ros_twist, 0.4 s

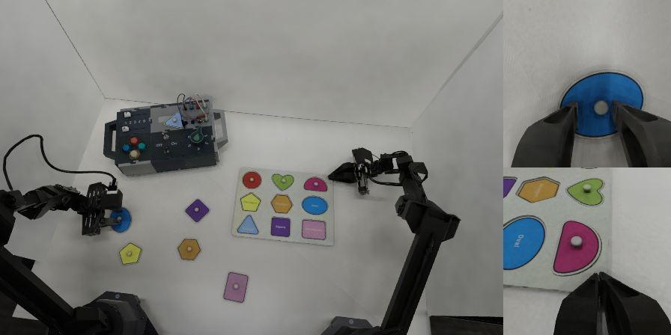R 500 -272 16, -7 85 -52, 100 8 -1, 0. L 303 398 20, 7 -35 -93, -99 -16 -1, 30. Camera 61 -32 934, 44 3 -90, 9 -100 1

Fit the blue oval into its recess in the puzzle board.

right_twist: {linear: {x: 0.000, y: 0.000, z: 0.000}, angular: {x: 0.00, y: 0.00, z: 0.00}}
right_gripper: {position: 0.000}
left_twist: {linear: {x: -0.022, y: 0.003, z: -0.001}, angular: {x: -0.01, y: -0.02, z: -0.02}}
left_gripper: {position: 0.032}
